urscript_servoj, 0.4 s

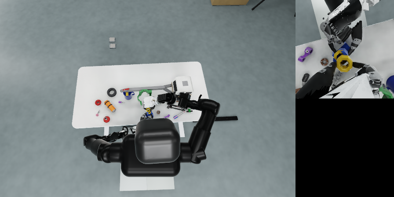R joints 98 -24 -15 95 -91 12 15, 304 8 150, -24 3 -97, 20 98 -2, 31, tips -17 117 199, -17 166 214, -29 117 165, -49 121 160, -70 124 156. L joints -16 25 -11 -97 -110 -14 25, 290 2 77, 94 -25 -23, -26 -97 -3, 32, tips 19 104 206, 21 166 209, 30 114 158, 51 119 153, 72 125 149. Camera 2 26 1207, 35 -1 -94, 0 -100 1
servoj([1.7087, -0.4229, -0.2662, 1.6547, -1.5843, 0.2172, 0.2689]) # right
rq_move(174) # right
set_thumb([-0.017, 0.117, 0.199]) # right
set_index([-0.017, 0.166, 0.214]) # right
set_middle([-0.029, 0.117, 0.165]) # right
set_ring([-0.049, 0.121, 0.160]) # right
set_little([-0.070, 0.124, 0.156]) # right
servoj([-0.2761, 0.4328, -0.1915, -1.6879, -1.9222, -0.2406, 0.4336]) # left
rq_move(175) # left
set_thumb([0.019, 0.104, 0.206]) # left
set_index([0.021, 0.166, 0.209]) # left
set_middle([0.030, 0.114, 0.158]) # left
set_ring([0.051, 0.119, 0.153]) # left
set_little([0.072, 0.125, 0.149]) # left

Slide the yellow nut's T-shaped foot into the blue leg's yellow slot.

servoj([1.7108, -0.4411, -0.2694, 1.6863, -1.5842, 0.2185, 0.2573]) # right
rq_move(255) # right
set_thumb([-0.017, 0.117, 0.200]) # right
rq_move(255) # left
set_thumb([0.019, 0.103, 0.206]) # left
set_middle([0.030, 0.114, 0.157]) # left
